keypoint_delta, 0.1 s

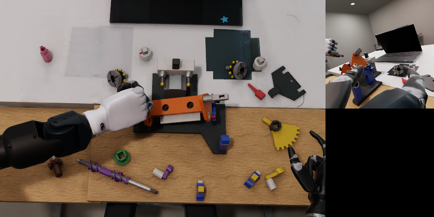R 306 972 275, -57 -18 80, 76 24 60, 65, tips 11 82 166, 13 162 178, -5 101 117, -19 108 113, -38 117 111. L -66 964 385, 2 70 71, 100 0 -3, 30, tips 10 101 158, 11 156 162, 26 113 111, 34 109 111, 57 108 108. Camera 1117, 0 94 35, 100 0 0

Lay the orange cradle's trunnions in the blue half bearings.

L486513490540485505499501507t500499500i500503500
